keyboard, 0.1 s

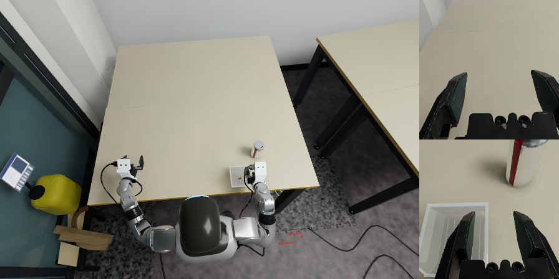R 180 1011 421, -9 49 86, 100 7 7, 41. L -378 950 463, -1 16 99, 100 -2 1, 71. Camera 1099, -2 86 50, 100 2 0

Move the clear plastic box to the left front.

R> a2 f1 s2 k1 x6 L> z2
